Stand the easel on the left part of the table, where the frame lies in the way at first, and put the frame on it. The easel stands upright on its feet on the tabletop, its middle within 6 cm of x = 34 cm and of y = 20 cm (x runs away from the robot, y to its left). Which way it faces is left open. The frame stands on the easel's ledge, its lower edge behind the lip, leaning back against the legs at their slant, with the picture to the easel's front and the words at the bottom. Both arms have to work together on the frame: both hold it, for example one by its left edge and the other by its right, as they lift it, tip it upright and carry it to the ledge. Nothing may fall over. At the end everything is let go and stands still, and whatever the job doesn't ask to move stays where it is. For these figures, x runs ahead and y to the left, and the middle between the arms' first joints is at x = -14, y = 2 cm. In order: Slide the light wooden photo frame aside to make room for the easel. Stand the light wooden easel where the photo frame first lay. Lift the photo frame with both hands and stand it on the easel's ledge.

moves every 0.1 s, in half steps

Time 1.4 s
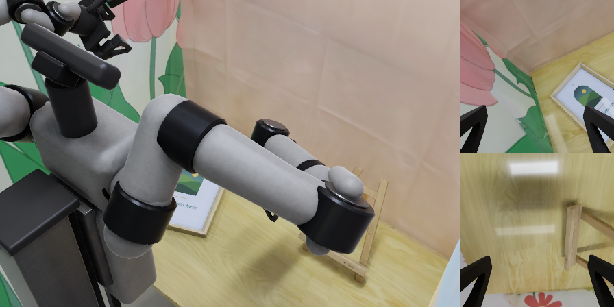C545 R527724428505600500566497575090e531637353 L437654494551562560546540420089e344626422

R505498503500494497460 L516502492501508507460
R514496504502488493460 L533500486503514513460
R522492508504482489470 L553504477504524520460
R527492504503480487491 L564504471505528525474
R534490503501478486500e489466499 L570506465505530527491
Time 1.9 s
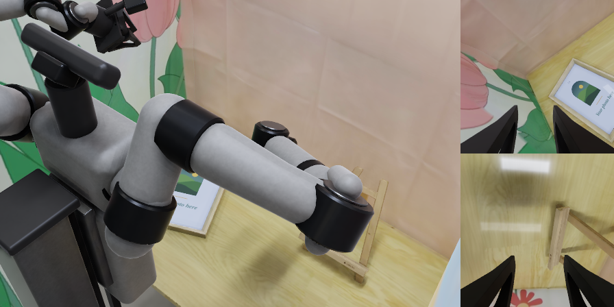C545 R529723430510599503554492584045e530635352 L448654489551567554527548416031e349617430

R534490503501478486500e487466500 L569508467506530529500
R536484512504478483500 L567510468505530527500
R531482519506476485500 L567510468505530527500e567432525
R529488510503478485500 L567508471506530529500e574432517
R532492504501478486500 L571496467509532526500
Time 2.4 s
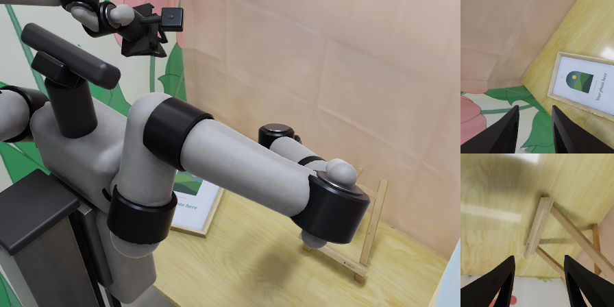C545 R535720433519598509534485593045e528629351 L464656482546577545493553416030e365601439

R534490506503478485500 L574494464509532526500
R535490505503478485500 L565506469505530527500
R532490504504478486500e488478495 L565514469504530530500
R532488504504478486500e487478497 L565520469503528529500
R524488506502488490500 L537516479502516519500
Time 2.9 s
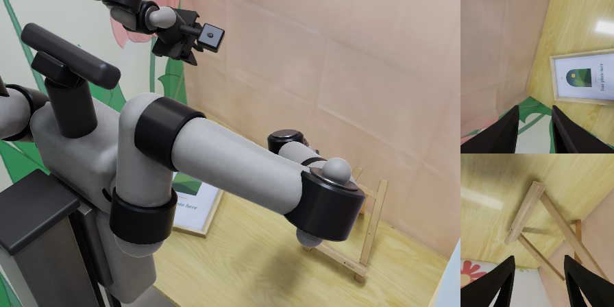C545 R540719433526595514515481597045e525626349 L481658474539584537461552424030e384591446

R519488510502488490500 L526534481497510515500
R522492508502486490500 L526550484492510519500
R525492508504484489500 L532558479492514522500
R522492508504486489500 L520562481490508516500
R524490504502486490500 L510568487487502513500
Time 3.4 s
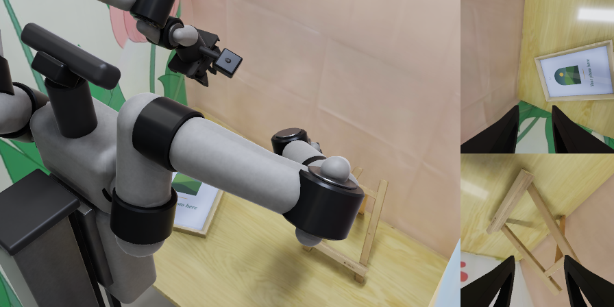C545 R543717436530593520502478598045e525625348 L486668471530590531449542425030e396590451

R523492502502486490500 L505576491486498511500
R521494501502492493500 L503552495492498506500
R518496500502492493500 L501550494491496505500
R520496502502488493500 L497560497488494505500
R524492504502486490500 L495576497484492506500
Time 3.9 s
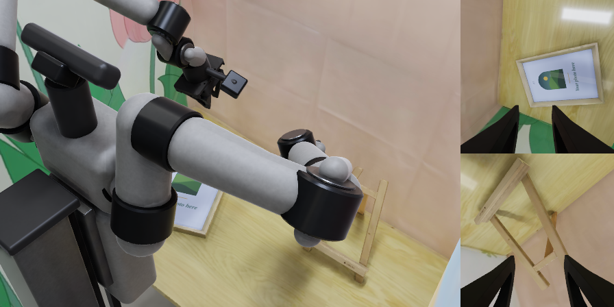C545 R546715438533591526488477597045e524624348 L486685469522595521449530419030e405594458

R520494502502492493500 L493554495488496505500
R518492503502490493500 L496548495491496502500
R521492503502486490500 L496558498490494503500
R527490504503486487500 L492576496485492507500
R520492502502492493500 L493554495489494506500
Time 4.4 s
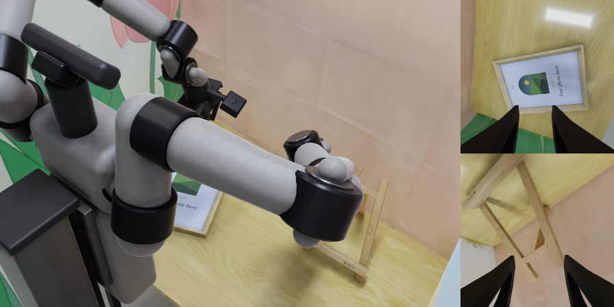C545 R549714439535589530477477594045e524623347 L484700468517598512452519414030e411601466

R517494502502490493500 L495548494493496504500
R521492503504488492500 L492560496490494503500
R525490502502486490500 L486576496487492506500
R518494500502492493500 L488552495489494506500
R518494503502492493500 L491546492490496503500
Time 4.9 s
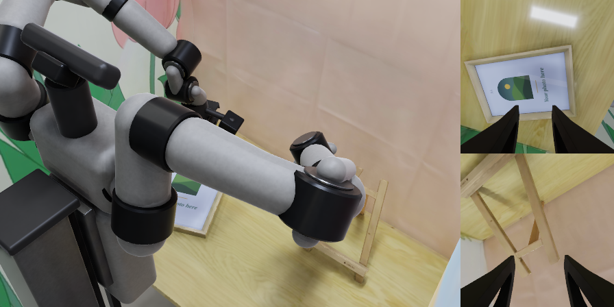C545 R552713440536587535467477591045e523623347 L481713467512599504455509411030e416608472

R519492505502488490500 L486558496490494503500
R524492504502484490500 L478574495487492506500
R515492503502490493500 L484552493491494505500
R518492503502492493500 L488544495491496502500
R521490506502488490500 L482556494490494503500
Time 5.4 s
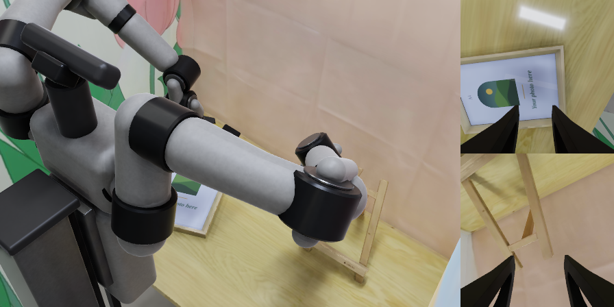C545 R554713440536584540456478587045e523623347 L478726466509600496460500408030e418616476

R524488506502484490500 L471572496488492507500
R517490504502490493500 L477550491491496505500
R516490507502490493500 L482544491491496502500
R519490508502486490500 L476552494490496503500
R524488506502484490500 L466568494488494507500
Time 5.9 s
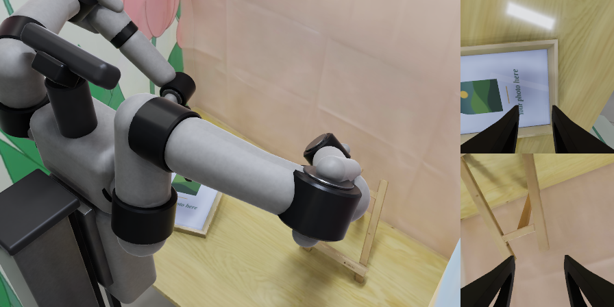C545 R557712441536582544447479582045e523623347 L473738465506599489464492407030e419624480

R517490504502490493500 L473548489489496506500
R516492507502490493500 L481544487491496502500
R520494512504488492500 L477556488491496502500
R524496514502484490500 L468570490489494506500
R516498510502490493500 L476548486491496505500
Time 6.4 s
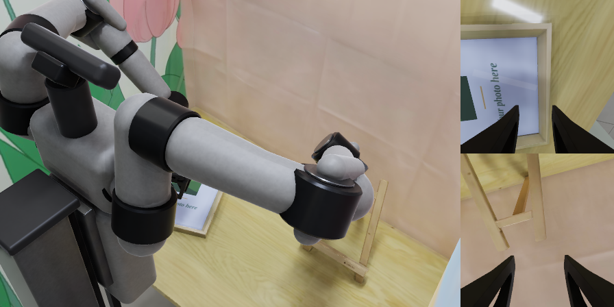C545 R562710443537579550437482575045e524623348 L464754462501598481469482407030e420635483

R513508513502490496500 L487540487494498502500
R516512516502490496500 L487542490494498502500
R520512517501490494500 L484546493494498502500e494542508
R513512515502492496500 L481536487493498504500e491538508
R511510514502494496500 L487528490494498502500
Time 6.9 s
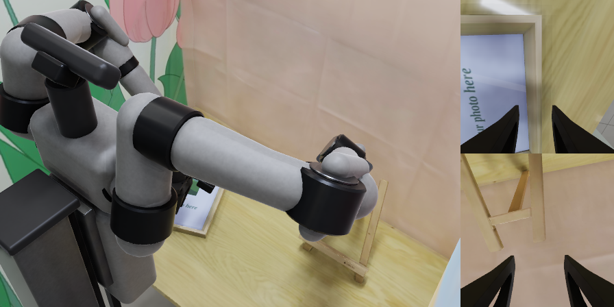C545 R565712446535577553431483571045e526625351 L462763458500597475470477408030e420644485

R512510511500494497500 L488522502
R512506511 L490518503498498501500
R509504511503496497500 L493514498
R505506509 L496514498497498500500
R507506505 L497510500
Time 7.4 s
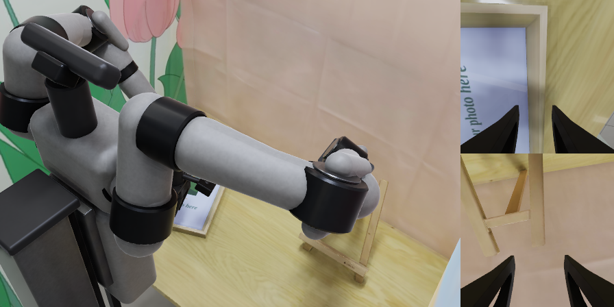C545 R566715448534577554429484568045e527627352 L460767459500597475472476407030e420646485

R508502506500498497500 L496510498
R509500508 L496510498497498500500
R508502509 L494512499
R508502506 L496508501
R505500503 L497504500
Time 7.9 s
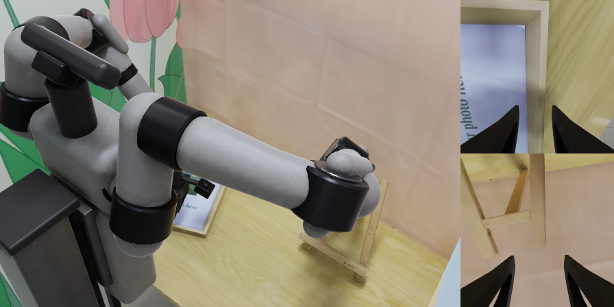C545 R567715448535577554429484568045e528627353 L460768459500597474473475407030e420648485

R505498503
R505498503
R505498503
R504498502
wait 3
R507516512502498499500 L496508498498500501500
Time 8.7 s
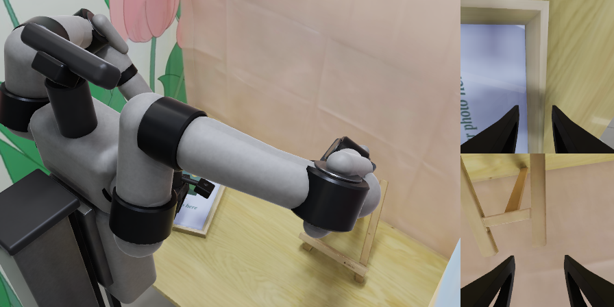C545 R568715449535576555428484568045e528628354 L460769459500596474472475407030e420648485

R513532523 L492518496
R507528518 L492514496
R500526516 L495512494
R508522516500498497500 L502512496
R510524518 L502516496
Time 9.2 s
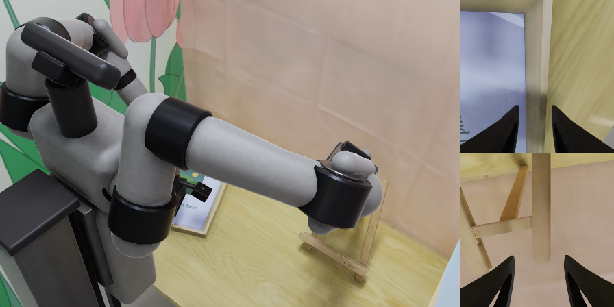C545 R570722453535576555427485567045e531633359 L457773458499596473473474407030e419651485

R502518512 L503510495
R502512512 L503506495
R506510511 L504506499
R506510511 L504508499
R502510509 L504506499e496514501
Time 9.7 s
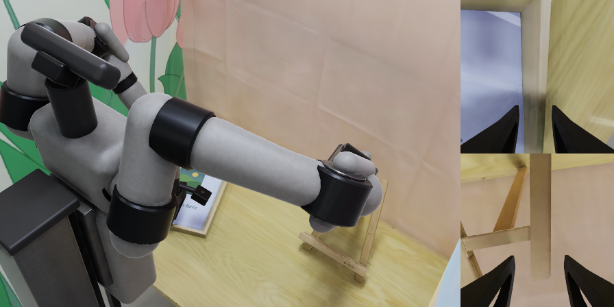C545 R571725455535576555427485567045e532636362 L457775457499596472473473408030e420653485

R501506507 L504504499e496512501
R502506506 L503502500
R504506507 L500504503
R504508507 L500504503
R501506504 L500502503
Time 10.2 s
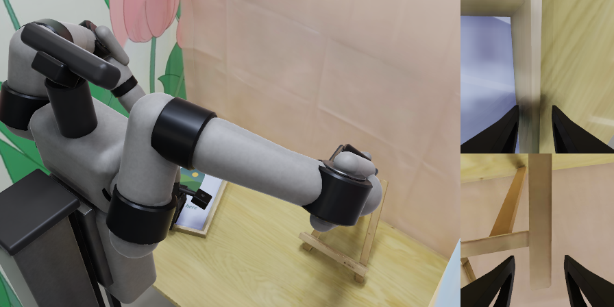C545 R572727456535576555427485567045e532637363 L457776455499596471472472408030e420655485

L501500507
L504500507
L504500507
L502500506
L501500504
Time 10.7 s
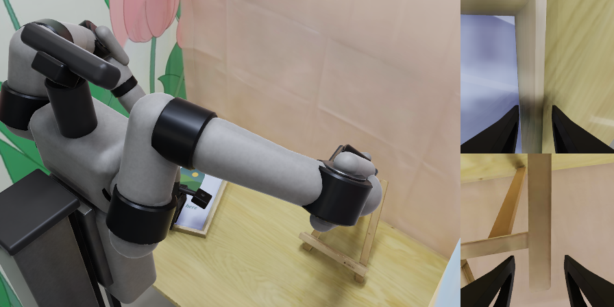C545 R572727457535576555427485567045e533637363 L458776456499596472472473408030e420655485

hold
hold
hold
R501500502500500500460 L500500500501500502470
R501500502500500500460 L502500499500500503470
R500500500500500500469 L500500500498500501483
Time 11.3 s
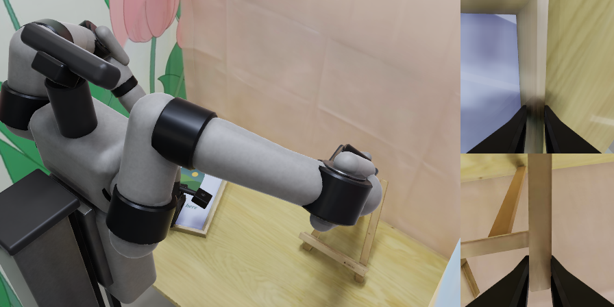C545 R572727457535575555427485567018e533637364 L457776457499596473473474407016e420655485

R499500498498500501483 L498500501500500500485
R499500498500500500483 L498500501500500500485
R500500500500500500483 L502500499500500500485
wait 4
R493474495 L505494491496504501490
R490448490 L509488480494506502490
R473434502501496502490 L514488460494510502490
R468438508502496499490 L518488443493512501490
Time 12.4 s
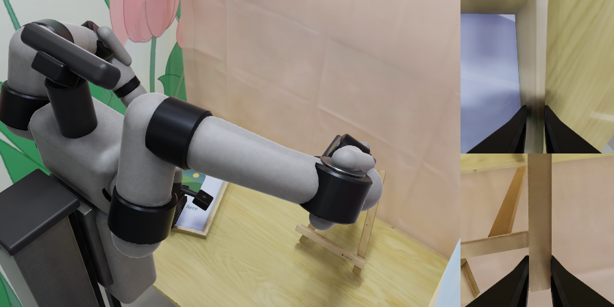C545 R568718458534575557425484564018e531633361 L458775454496596472470472409016e421655484

R457450514500494500490 L523490440493512501490
R448474525498490501490 L522492445494512499490
R446492532497488500490 L520494449497512500490
R438502538497488500490 L522494448499512498490
R427502547498484501490 L522496445499512498490
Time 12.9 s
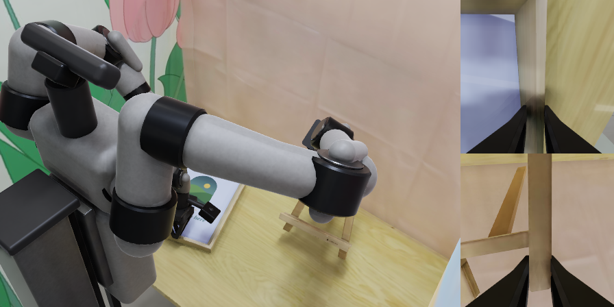C545 R556713465528575560420484558018e531630362 L462774445493596472462471412016e427657483

R431498549500484500490 L524496444496512498490
R437500547499486498490 L524496444496512498490
R435500546499486498490 L522496445497512500490
R433500548500484500490 L521496447497510500490
R433498548500484500490 L522496448497510500490
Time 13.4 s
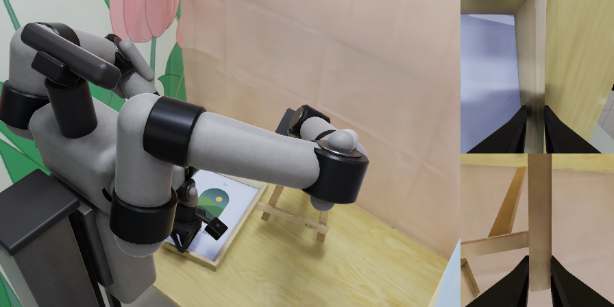C545 R541713476521575563414484548018e532632369 L467774435491595471454470416016e433661480

R433500545499484498490 L522498451499512498490
R433500545499484498490 L522496451499512498490
R433498548500484500490 L522496448499512498490
R436496548502484499490 L525496451499512498490
R437496549502486499490 L525496451497510500490
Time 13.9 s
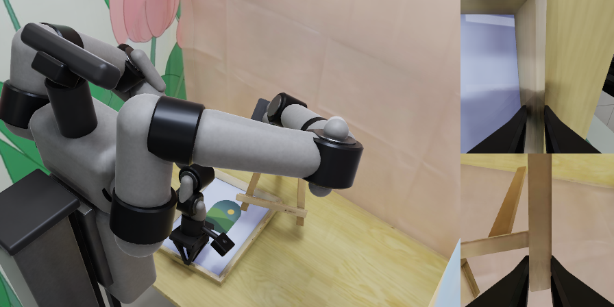C545 R524713487512575565408484536018e532635379 L471774425488595473447471421016e440664476

R442500546499486498490 L523496450497510500490
R440500547499486498490 L522496448497512500490
R437500547499486498490 L521494447497512500490
R436502545500486500490 L522494448499512498490
R437500547502486499490 L522496448499512498490
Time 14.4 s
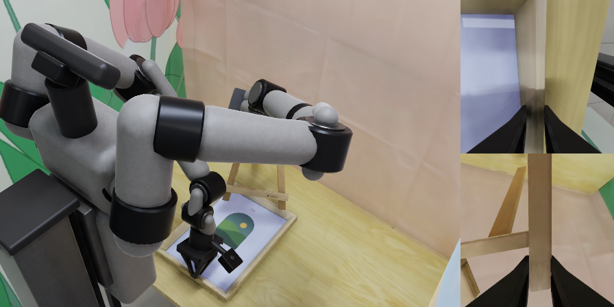C545 R509713498504575566404484524018e531639390 L476774416486595474440470425016e446668470

R437502547502486499490 L523496450499512498490
R437500547500486500490 L522496451497512500490
R435498546500484500490 L518496456497512500490
R435498546499484498490 L515496459497512500490
R435500546500486500490 L514494460497510500490
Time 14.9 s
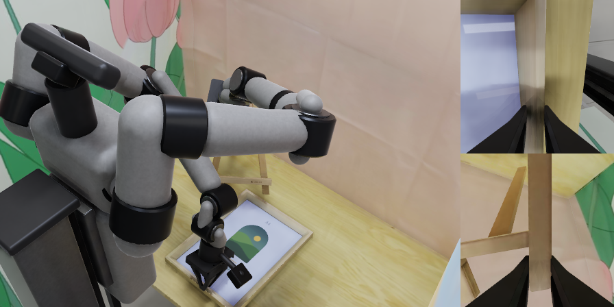C545 R495714509497575566402485513018e526642402 L482774408485596475435471430016e452670465

R433500548500486500490 L509496467497508500490
R433502545500484500490 L504496473498506501490
R433502545500484500490 L501498479498506501490
R456500529501490502490 L499498483
R467514520501492502490 L497500487
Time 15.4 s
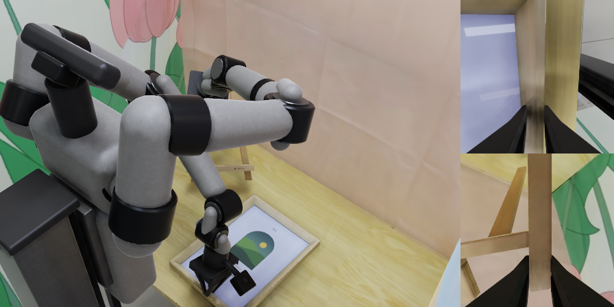C545 R481714519490575565401485502018e520646413 L484774405484596475432471432016e454671462

R476530518500494500490 L497502490500502500490
R477536516499496498490 L495502488
R471526511500494500490 L494502489
R479522507 L494502489
R493526501 L495502491499502498490
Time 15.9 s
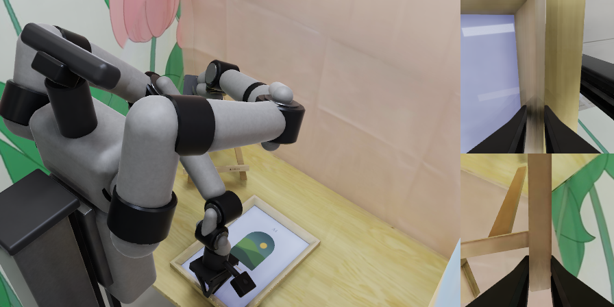C545 R477720522488575565401485499018e517650417 L484775404484596476432472432016e454672461

R497526497 L495502491
R497518500 L494502492500502500490
R497514503 L495500491
R497510503 L495500491
R497510500 L497500490499502498490e494512499
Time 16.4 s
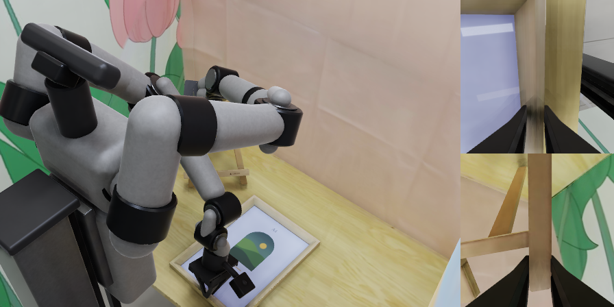C545 R477724522488575565401485499018e516652418 L483775404485596476432472432016e454672461

R497512500 L497502490e493512501
R497514500 L496502493502500499490
R497512500 L499500496
R497506500
hold
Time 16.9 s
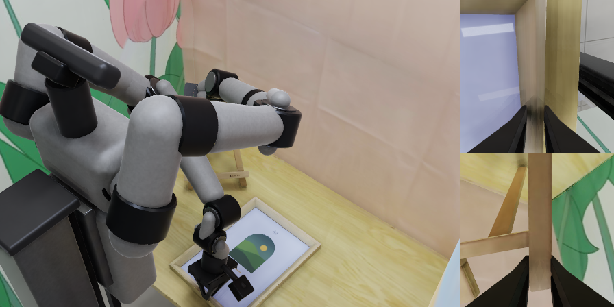C545 R477726522488575565401485499018e516653418 L483776403485596478431474433016e454674461

hold
hold
R498500501500498500523 L500500497499500498515
R497500500500498500523 L500500497499500498515
R499500498500500500521 L500500497499500498514
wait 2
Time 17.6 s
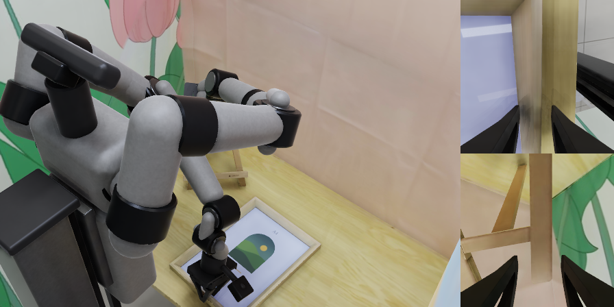C545 R477726522488575565401485499040e516653418 L483776403485596477431473433029e454674461

hold
hold
R505482481 L504474507500502500500
R509462461 L507450515
R536468447493506501500 L506454523500512500500
R559484443490512500500 L498480533500520500500
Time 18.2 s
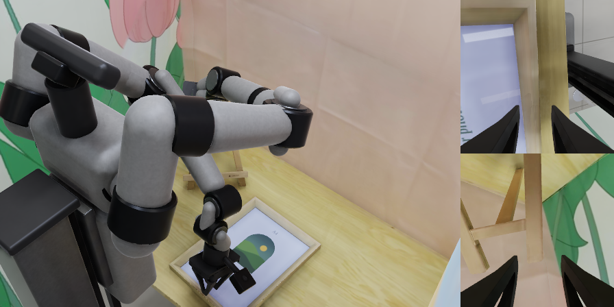C545 R478720515486576564402483499040e521648412 L484769404486596476427473437029e454668463

R560496437488512502500 L491492530497524503500
R558512439487510503500 L491496523496524501500
R560522447484512503500 L494498521497524500500
R560530447484512503500 L490500519496526501500
R536518465490508503500 L495498512497516503500
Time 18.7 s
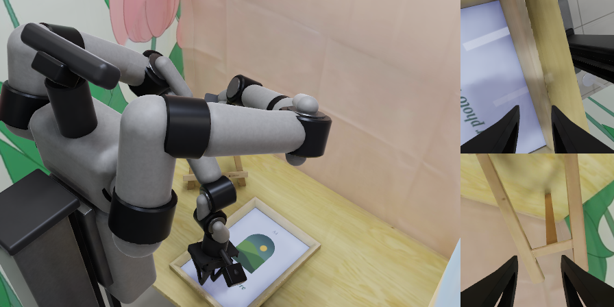C545 R491724502490582556402481511040e526644403 L483768409481595476416472453029e455660465

R536518465490508503500 L495498512498516501500
R544522459488510505500 L490500513496520501500
R555528447484510506500 L490502519496526501500
R541522461487508503500 L495500512498516501500
R537520467490508503500 L493500514500516503500e497496505
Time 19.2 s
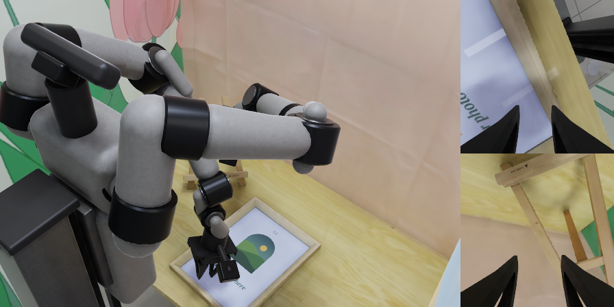C545 R500729493491587549404480519040e529643397 L481769413478595477410471468029e455656465

R547524459488510505500 L493500514498522501500e495496507
R559532446484512506500 L490500513496524501500
R548524460488510502500 L493500511496514501500
R538522461490510503500 L491502520498514501500
R540524454487510506500 L489502522498520501500
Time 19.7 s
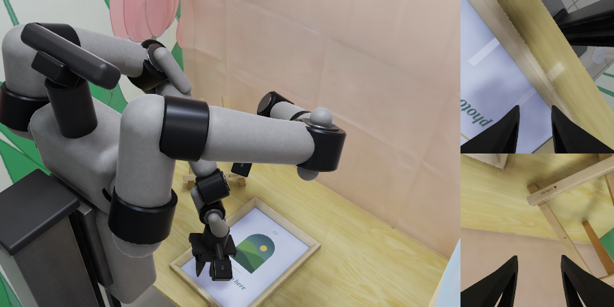C545 R509734484492590542406479527040e530643393 L480769414476594477405472485029e455655466

R549532444482512507500 L489502525498524501500
R544526459487510503500 L494500518500516503500e492500509
R530522457490510503500 L495502519500514503500e489504512
R526524447487510506500 L492502522498516501500
R534532431482512507500 L487502516494524502500
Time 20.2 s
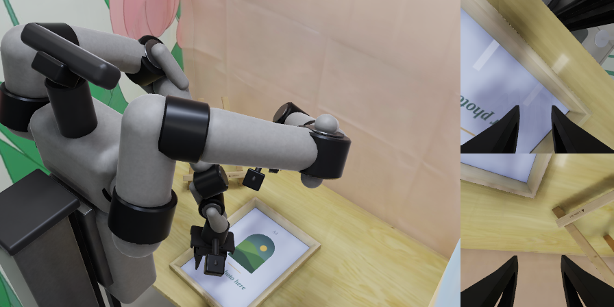C545 R518740473492594532409480537040e531643389 L479769418473594479404473502029e453653467

R526524450488510505500 L490502516500516503500
R520522452490510503500 L495502522501514502500
R514524442488510505500 L495502525500520500500e489502512
R518530425485512507500 L492502528498524501500e486504514
R512522446488510505500 L494502521500512503500
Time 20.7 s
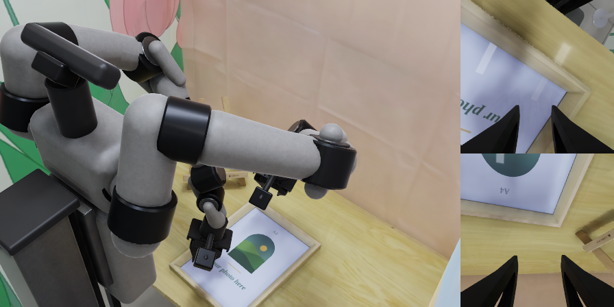C545 R522745461491597525413480545040e532643384 L478770423470594483405473518029e452652468

R510520450490510503500 L493502511497514503500
R510522443488510505500 L494502515497520503500
R510530424484512506500 L492502522498524501500
R515522446487510503500 L492502519501516502500e486508511
R512520449488508505500 L495502519501514502500e483510514
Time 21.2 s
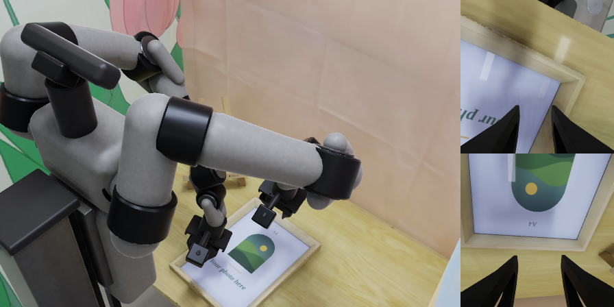C545 R525751447489598515418483554040e533643378 L477770426468594485409474534029e451652469

R511522441488510505500 L494502521498516501500
R516528425484512506500 L487504519495524504500
R514522442488510505500 L491504520500514503500
R512520449490508503500 L494504524501514502500e489506509
R513524443488510505500 L492502522500520500500e488508510
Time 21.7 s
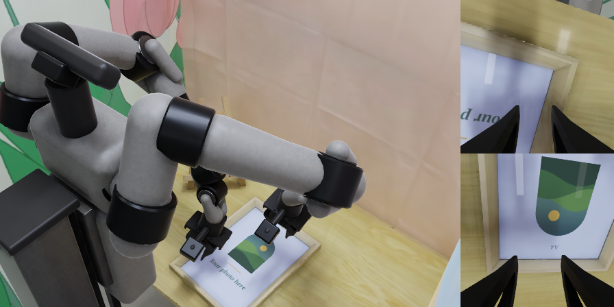C545 R527756434487599507422485561040e533643375 L475771429466593488416476549029e449653471

R516532422484514506500 L489502522497522503500
R513522443488510505500 L495502512498514501500
R505526459491506502500 L498502517501512502500
R504532468493506504500 L497502515500514500500
R502536465493506504500 L497502518500516500500e489510509
